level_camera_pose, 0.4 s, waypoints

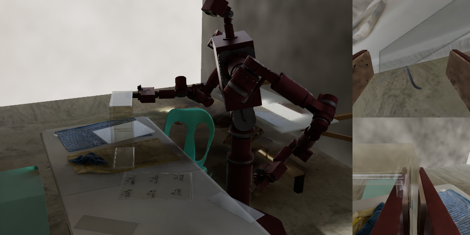R -253 648 2106, -100 1 -8, -8 0 100, 3. L 334 889 1562, -66 45 -60, -38 49 79, 62. Base. Head 22 60. Camera 951, 0 34 94, 100 0 0
R437662777400501492492500600003 L584722641434545440462549579062 B500500500 E500500

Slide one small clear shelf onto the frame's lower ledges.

R437662777400501492492500600000 L585725638428536440475567570057
